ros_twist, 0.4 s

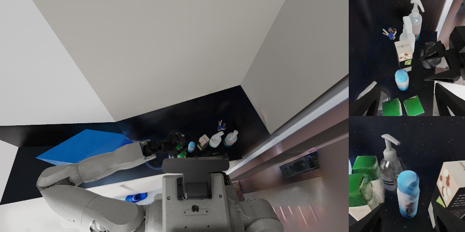R 352 -102 146, 82 46 -35, 49 -87 0, 57. L 368 3 285, 28 -77 -57, -94 -34 1, 65. Camera 46 57 1301, 44 -1 -90, -3 -100 0

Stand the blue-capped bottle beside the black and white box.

right_twist: {linear: {x: -0.002, y: -0.002, z: 0.000}, angular: {x: 0.00, y: 0.00, z: -0.01}}
right_gripper: {position: 0.058}
left_twist: {linear: {x: 0.000, y: 0.000, z: 0.000}, angular: {x: 0.00, y: 0.00, z: 0.00}}
left_gripper: {position: 0.067}
